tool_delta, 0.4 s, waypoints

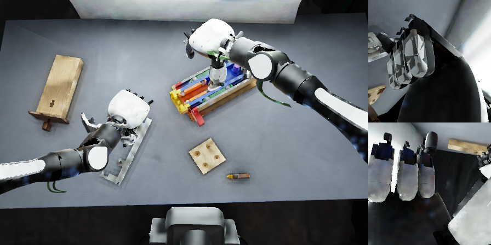R 34 736 375, -52 80 -29, 50 0 -87, 85, tips 35 128 70, 36 17 81, 25 72 4, 39 72 -9, 55 69 -26. L -157 845 249, 38 91 -16, 41 -1 91, 35, tips 29 -99 70, 31 -41 71, 17 -69 6, 32 -69 -7, 46 -70 -20. Camera 867, -2 96 29, 100 2 0

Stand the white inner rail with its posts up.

R500500500500500500506t500500500i500500500 L477500501500527500465
